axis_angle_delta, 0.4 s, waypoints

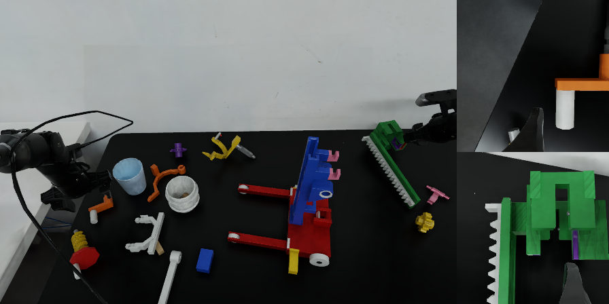R 551 -447 99, 57 11 -82, 19 -98 0, 42. L 404 380 73, 17 3 -98, 39 -92 4, 78. Camera 20 25 635, 68 3 -73, -1 -100 -4

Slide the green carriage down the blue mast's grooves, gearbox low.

right position: 2.9 0.6 -4.4; rotation: 0.14 -0.97 0.20 0.5; gripper: 4.3
left position: 0.0 0.0 0.0; gripper: 7.9
